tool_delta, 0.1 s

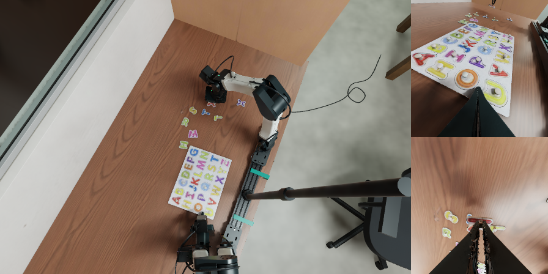R 42 1040 508, -12 99 11, 99 13 -9, 8. L -8 1097 -47, 1 47 88, 99 -13 6, 0. Camera 1115, 0 96 29, 100 0 0

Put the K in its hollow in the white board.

R463499492500499469492 L479500499500486499500
